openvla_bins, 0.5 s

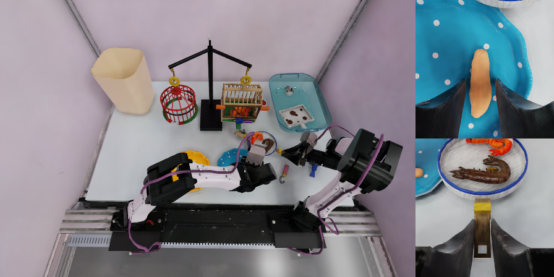R 335 62 876, -83 -27 49, 50 -75 43, 17. L 175 142 866, 27 -22 94, 94 27 -21, 33. Camera 849, -3 -51 -86

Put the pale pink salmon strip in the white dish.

128 128 128 128 128 128 0 123 117 108 126 125 135 0
